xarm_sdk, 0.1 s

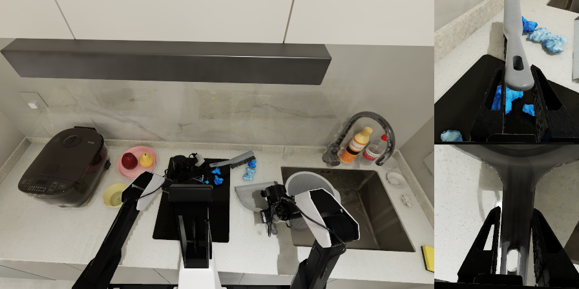R 270 -275 79, 27 5 -96, 17 -99 -1, 26. L 518 -38 92, 45 -87 -18, -89 -46 1, 21. Camera -80 -65 989, 63 1 -77, 1 -100 0
right.set_servo_cartesian([270.1, -274.8, 78.9, -179.6, -16.1, 9.5])
right.set_gripper_position(222)
left.set_servo_cartesian([518.1, -38.2, 92.4, 178.0, -79.5, -60.6])
left.set_gripper_position(181)

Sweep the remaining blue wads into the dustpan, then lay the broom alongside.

right.set_servo_cartesian([269.5, -275.9, 76.2, -179.7, -15.8, 9.5])
right.set_gripper_position(0)
left.set_servo_cartesian([521.0, -57.4, 89.4, 177.4, -79.4, -68.6])
left.set_gripper_position(0)
